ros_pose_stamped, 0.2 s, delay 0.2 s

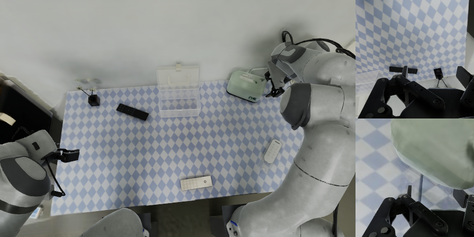R 623 -484 18, 4 29 -96, 100 7 6, 76. L 301 404 265, 38 -9 -92, 29 96 3, 88. Camera 74 35 950, 41 -4 -91, -9 -100 0
right_pose: {position: {x: 0.6231, y: -0.4838, z: 0.0185}, orientation: {x: -0.671, y: -0.727, z: -0.120, w: 0.085}}
right_gripper: {position: 0.0760}
left_pose: {position: {x: 0.3008, y: 0.4035, z: 0.2648}, orientation: {x: 0.147, y: 0.969, z: -0.016, w: 0.198}}
left_gripper: {position: 0.0876}

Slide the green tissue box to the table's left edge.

right_pose: {position: {x: 0.6276, y: -0.4803, z: 0.0202}, orientation: {x: -0.635, y: -0.754, z: -0.132, w: 0.107}}
right_gripper: {position: 0.0764}
left_pose: {position: {x: 0.2631, y: 0.4585, z: 0.2656}, orientation: {x: 0.089, y: 0.972, z: -0.010, w: 0.216}}
